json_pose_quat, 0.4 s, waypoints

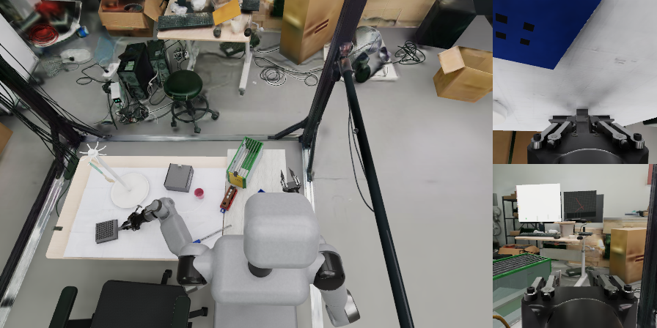R 496 -148 166, 97 24 -9, 24 -97 0, 40. L 235 691 10, -22 84 -49, -97 -25 1, 16. Camera -105 30 1365, 47 1 -88, 1 -100 -1
{"right": {"position": [0.496, -0.148, 0.166], "rotation": [0.080, -0.733, -0.090, -0.670], "gripper": 0.040}, "left": {"position": [0.235, 0.691, 0.010], "rotation": [0.307, -0.682, 0.529, 0.401], "gripper": 0.016}}

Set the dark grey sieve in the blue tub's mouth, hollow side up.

{"left": {"position": [0.234, 0.692, 0.035], "rotation": [0.312, -0.682, 0.528, 0.399], "gripper": 0.004}}
